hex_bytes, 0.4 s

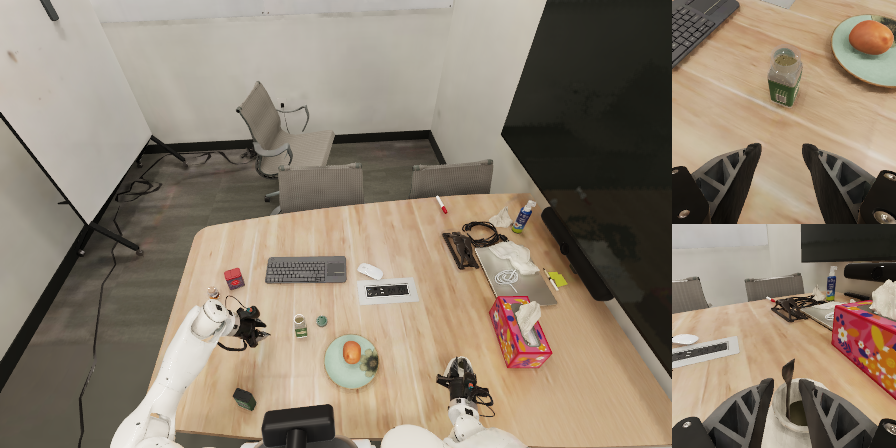R 362 1103 465, 24 26 94, 96 8 -26, 23. L -275 1115 587, 51 82 27, 48 0 -88, 35. Camera 1248, -2 71 70, 100 3 0

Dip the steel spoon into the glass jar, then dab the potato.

7FE803806810800801FFF800800800800800800961
